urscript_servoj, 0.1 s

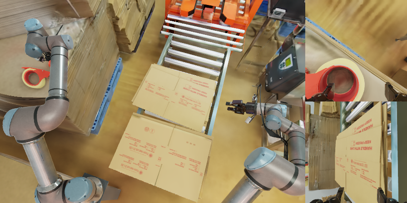R joints 73 -42 72 -95 -31 -208, 760 -259 951, 3 88 -46, -2 -46 -89, 61. L joints 116 -49 44 -85 -90 256, 630 863 1114, 0 0 -100, -75 -66 0, 88. Camera 83 41 2126, 42 14 -90, 32 -95 0
servoj([1.2682, -0.7417, 1.2598, -1.6494, -0.5463, -3.6384]) # right
rq_move(79) # right
servoj([2.0320, -0.8478, 0.7665, -1.4840, -1.5763, 4.4657]) # left
rq_move(0) # left

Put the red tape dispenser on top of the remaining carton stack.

rq_move(81) # right
servoj([2.0311, -0.8596, 0.8693, -1.5785, -1.5769, 4.4650]) # left
